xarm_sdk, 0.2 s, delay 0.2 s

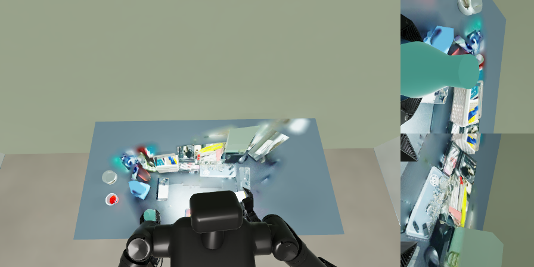R 233 -157 215, 77 32 -55, 37 -93 -1, 103. L 120 323 173, 82 19 -54, 23 -97 1, 63. Camera 39 38 1516, 39 -1 -92, -2 -100 0
right.set_servo_cartesian([232.5, -157.3, 215.4, -179.5, -56.8, 21.6])
right.set_gripper_position(850)
left.set_servo_cartesian([120.0, 323.4, 173.2, 179.4, -57.1, 13.7])
left.set_gripper_position(523)

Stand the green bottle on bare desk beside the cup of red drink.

right.set_servo_cartesian([232.6, -157.4, 215.4, -179.5, -56.7, 21.6])
left.set_servo_cartesian([112.0, 426.4, 173.7, 180.6, -57.0, 22.4])
left.set_gripper_position(185)
